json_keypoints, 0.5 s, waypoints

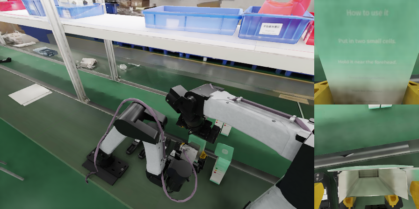R 208 -47 198, 56 -7 -83, -14 -99 -1, 93. L 203 -51 78, 99 -10 -3, -10 -100 1, 66. Camera -233 -110 636, 69 39 -61, 49 -87 0
{"right": {"points": [141.0, -38.7, 297.2, 215.5, 8.7, 198.1, 199.7, -103.4, 197.3]}, "left": {"points": [83.6, -39.7, 81.3, 198.8, -94.0, 77.8, 207.2, -8.9, 77.3]}}

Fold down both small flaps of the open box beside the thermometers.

{"right": {"points": [143.0, -42.6, 294.5, 212.6, 1.1, 193.0, 201.2, -100.9, 193.2]}, "left": {"points": [83.6, -39.7, 81.5, 198.9, -92.9, 78.0, 207.1, -10.0, 77.5]}}
